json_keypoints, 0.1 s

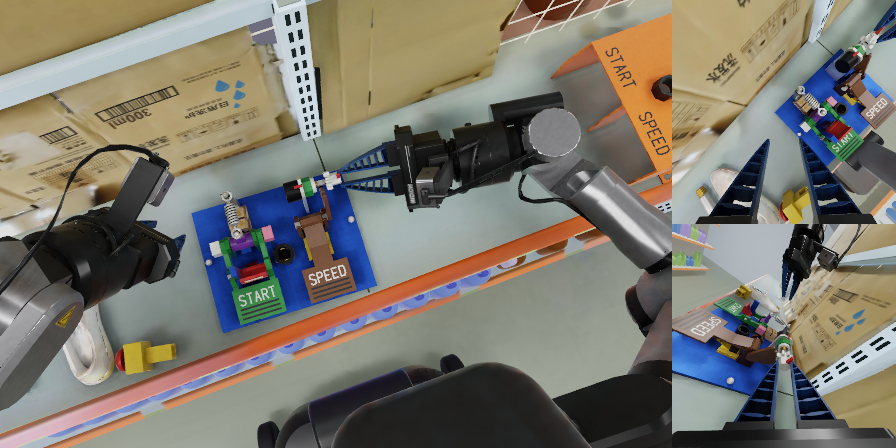R 402 -76 88, 19 96 -18, 79 -4 61, 16. L 395 188 138, 30 -30 -91, -71 -71 0, 40. Camera 205 11 846, 18 -6 -98, -33 -94 0
{"right": {"points": [378.5, -191.3, 109.8, 387.2, -74.9, 76.5, 415.9, -76.3, 98.9]}, "left": {"points": [359.4, 223.4, 246.6, 373.8, 166.6, 137.6, 416.3, 209.3, 137.6]}}

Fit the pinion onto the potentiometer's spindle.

{"right": {"points": [378.6, -187.3, 109.5, 393.7, -71.2, 81.6, 409.4, -72.0, 94.0]}, "left": {"points": [359.4, 223.2, 246.6, 374.0, 166.6, 137.6, 416.3, 209.1, 137.7]}}
